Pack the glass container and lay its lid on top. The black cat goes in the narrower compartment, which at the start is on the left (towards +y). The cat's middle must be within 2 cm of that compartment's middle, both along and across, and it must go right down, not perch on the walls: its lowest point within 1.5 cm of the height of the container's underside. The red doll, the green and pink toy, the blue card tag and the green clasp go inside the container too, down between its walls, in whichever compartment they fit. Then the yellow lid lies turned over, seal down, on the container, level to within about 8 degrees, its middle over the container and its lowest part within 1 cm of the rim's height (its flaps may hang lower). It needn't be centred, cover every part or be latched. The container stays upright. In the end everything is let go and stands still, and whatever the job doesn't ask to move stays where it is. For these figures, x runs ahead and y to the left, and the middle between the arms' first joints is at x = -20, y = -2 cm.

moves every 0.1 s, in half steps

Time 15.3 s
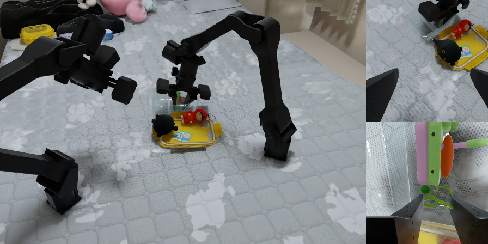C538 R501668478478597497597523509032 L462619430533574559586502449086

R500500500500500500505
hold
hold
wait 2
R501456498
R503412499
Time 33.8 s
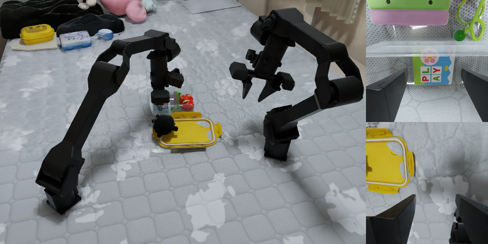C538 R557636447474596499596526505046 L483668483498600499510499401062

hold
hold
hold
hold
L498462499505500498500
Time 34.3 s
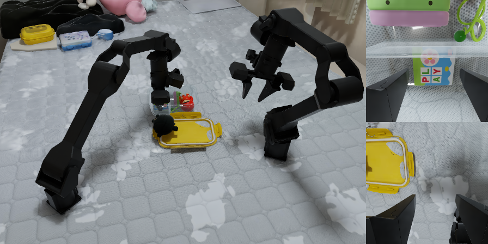C538 R557636447474596499596526505046 L483667483498600499510500401060

L498422499510500495500
L504404484509486493500
L507412471505472493500
L509454441495442496500
L516486423490422498500
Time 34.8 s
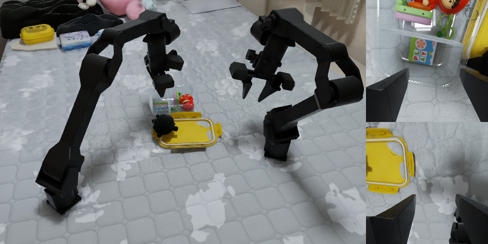C538 R557636447474596499596526505046 L485649476500600503537503407060

L518502413493412495500
L517504415500412494500
L516502416505412491500
L516500416505412491500
L513500426505422493500
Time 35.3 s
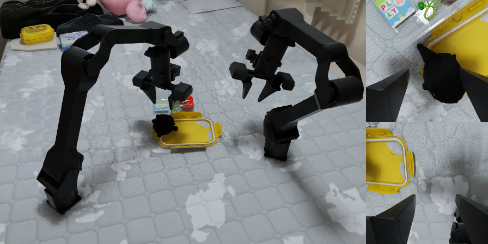C538 R557636447474596499596526505046 L490649455500600507591503459060

L511500436502432494500
L506500466501464498500
L502500488500488500500
hold
hold
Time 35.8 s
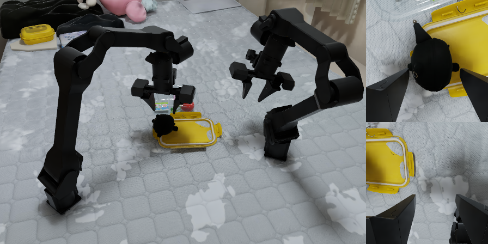C538 R557636447474596499596526505046 L491649449499600509598503480060

hold
hold
L499528497501492498525
L498558493501482498525
L498566495500486500513
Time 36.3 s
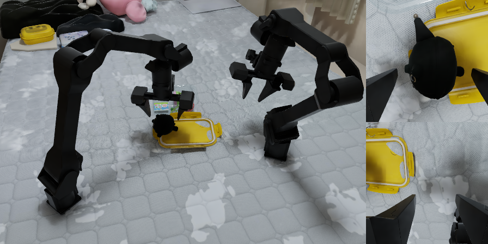C538 R557636447474596499596526505046 L490656448499600509599502487087

L500556500
L500542500
L500534500
L500516500
L500506500
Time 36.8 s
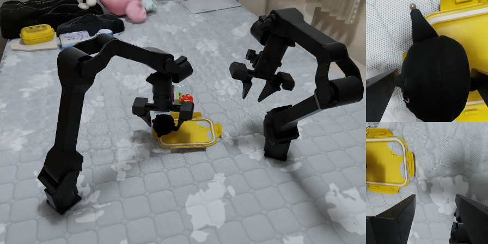C538 R557636447474596499596526505046 L490664448499600509599502488086

hold
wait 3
L500500500500500500495
L500498500500500500495
L500500500500500500494
L499498502500500500494
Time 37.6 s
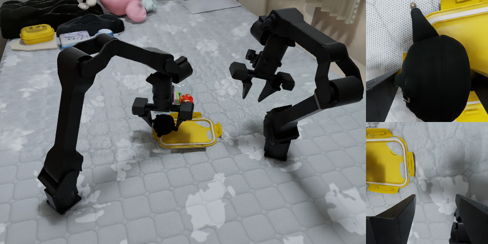C538 R557636447474596499596526505046 L490664448499600509599503488075

L500500500500500500494
L500500500500500500494
L498502499500500500494
L500500500500500500494
L500500500500500500494
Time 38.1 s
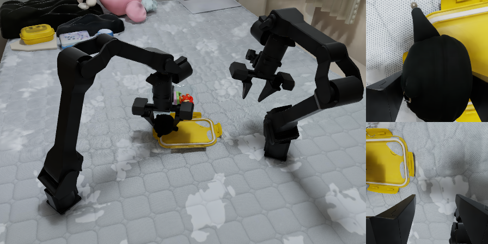C538 R557636447474596499596526505046 L490664448499600509599502488060

L502500501500500500494
L500500500500500500494
L500500500500500500495
L498500499500500500494
L500500500500500500494
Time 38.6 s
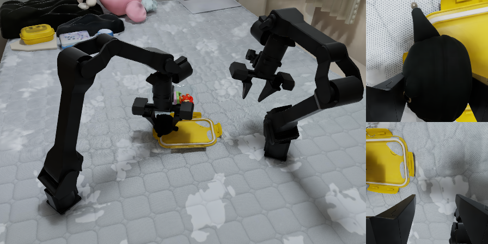C538 R557636447474596499596526505046 L490664448499600509599502488052

L500500500500500500495
L502500501500500500494
L500500500500500500495
L500500500500500500495
L500500500500500500507
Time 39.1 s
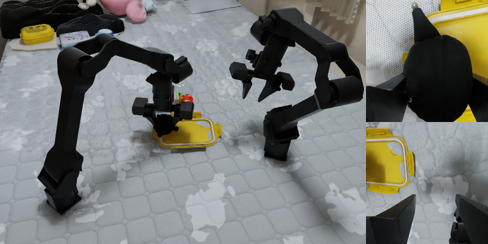C538 R557636447474596499596526505046 L490664448499600509599502488050

hold
L498474499
L499448497
L499412508
L496392518
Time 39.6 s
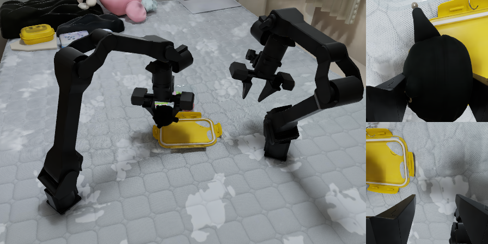C538 R557636447474596499596526505046 L490652449498600509599503488050

L489424564503488499500
L482470604503478497500
L479500625503476499500
L479500625503476497500
L484498601503480497500
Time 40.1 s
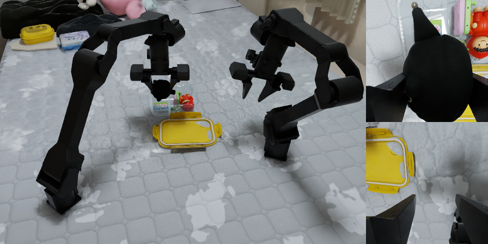C538 R557636447474596499596526505046 L486646475498599511600501505050

L486500582503484499500
L495500543500492500500
L500498513
hold
hold
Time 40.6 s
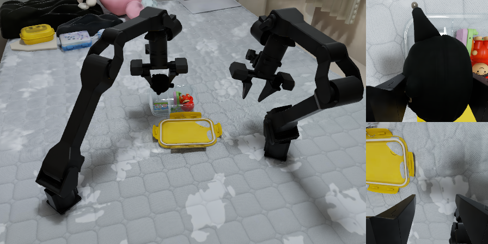C538 R557636447474596499596526505046 L485646482498599511599501510050

hold
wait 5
L498516499497500501500
L498530499495500502500
L498536499495500502500
L500534500
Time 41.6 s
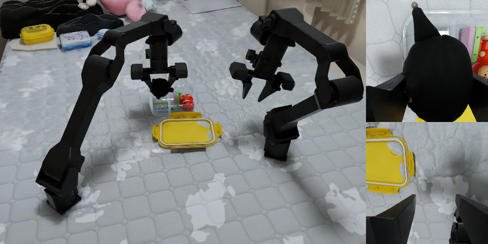C538 R557636447474596499596526505046 L485651482497600509599502511050

L499528502
L500522500
L500512500
hold
hold
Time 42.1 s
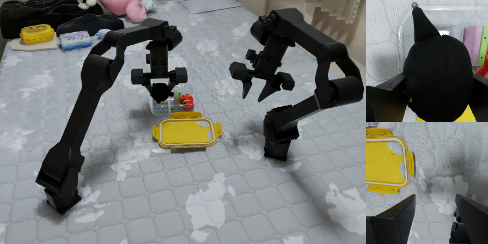C538 R557636447474596499596526505046 L485655482497600509599502511050

hold
hold
R500498500500500500495 L500498500499500502514
R500500500500500500495 L500500500497500501514
R500500500500500500494 L500500500500500500507
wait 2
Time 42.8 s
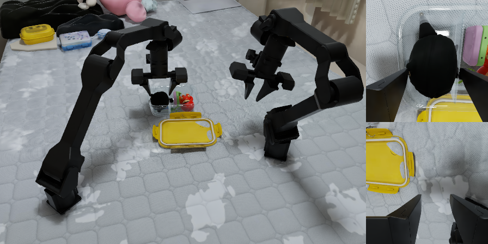C538 R557636447474596499596526505035 L484655482496600508599503511063

hold
hold
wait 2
R472530507499500508500 L499460497503500497500
R446560512500500517500 L500418496508500495500
R428578516498502523500 L500408460522522498500
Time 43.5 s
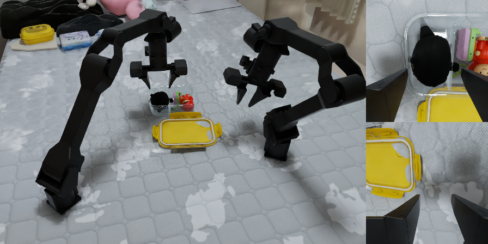C538 R550643448467594498594533506036 L484645481499599513600500509063

R425584517497502525500 L497420422533544502500
R437570513499500521500 L497438399542558503500
R453554510498500516500 L496440396549560499500
R476526506501500509500 L496440392552560498500
R491508501 L496442392550560497500
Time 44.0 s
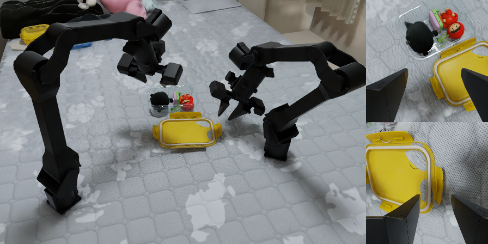C538 R538656451454589498589546505036 L484628456515588546592505460063

L496440392551560496500
L496442392551560496500
L497442394550558497500
L497444394550556497500
L496454415539544498500
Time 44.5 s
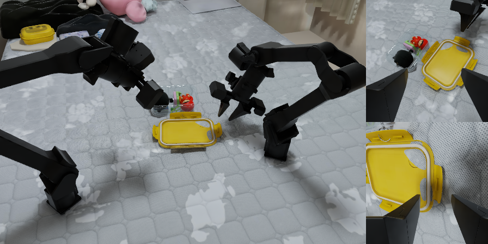C538 R538657450454589497589546505036 L483613429548563562562526426063

L497462435530534499500
L497480467515518499500
L500494489504506500500
hold
hold
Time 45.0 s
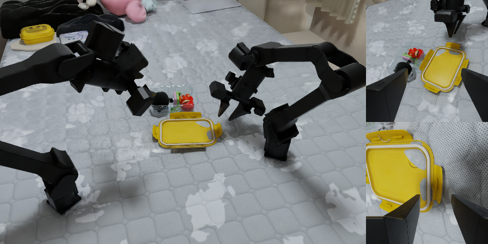C538 R538657450454589498589546505036 L483610423555556562553533422063

hold
R490522498
R481546495500498500500
R478550496
R481540499
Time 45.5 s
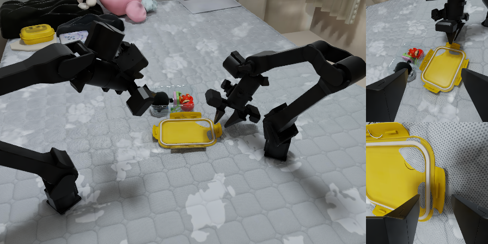C538 R535664450454589497589546506036 L483610423555556562553533422063

R485530499
R490524498
R494512498
R498504499
hold
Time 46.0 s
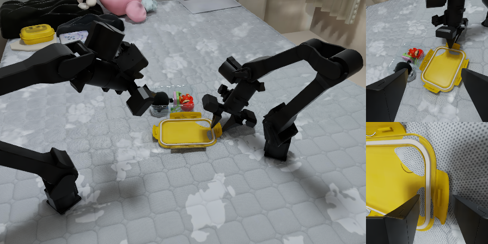C538 R533668449454589497589546506036 L483610423555556562553533422063

hold
hold
R500500500498500499464 L500500500500500500480
R500500500498500499464 L500500500500500500480
R499500502500500500480 L500500500500500500492
L500500500500500500509
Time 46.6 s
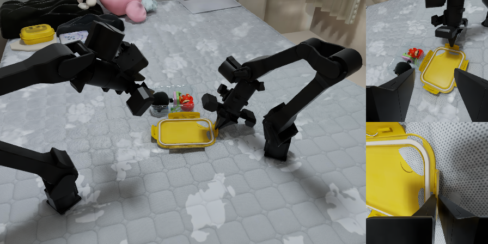C538 R532667449453588496588547505001 L483610423555556562553533422045

hold
R503502499
hold
R503504499
R504494478
R505482459
R495450456
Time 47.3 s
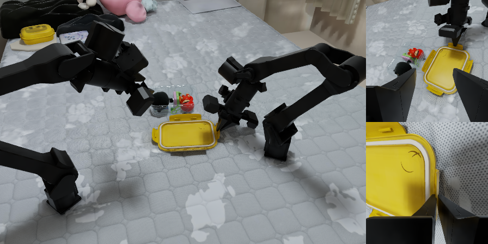C538 R533665445455589497589545505001 L483610423555556562553533422043

R485424460
R474402473
R471398476
R461398485499504502500
R454402491499510502500
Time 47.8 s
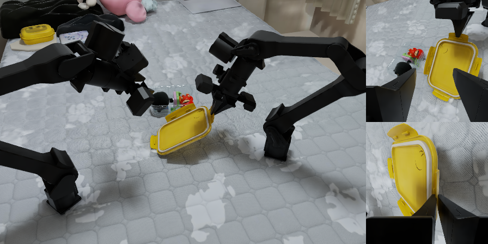C538 R525641438455589497589546504001 L483610423555556562553533422043

R448404496500514500500
R448406496500514500500
R451418499498528499500
R454428502498542499500
R463446503499560497500
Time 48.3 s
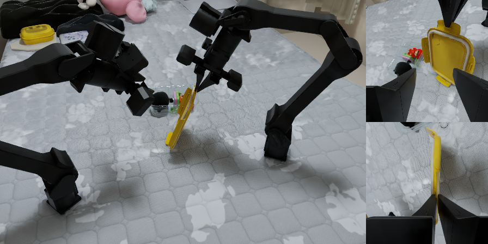C538 R513621438456590508588544481001 L483610423555556562553533422043

R470456506499568497500
R472462507498572499500
R472464507498574499500
R473464505496574499500
R473464505496572499500
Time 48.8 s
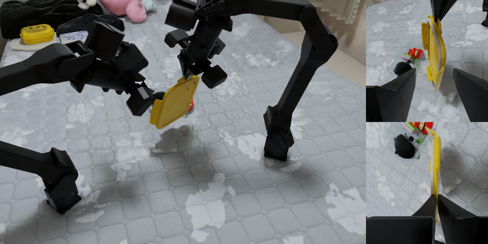C538 R506612439471591530560541432001 L483610423555556562553533422043

R486478503498542499500
R495492502500514500500
hold
hold
hold
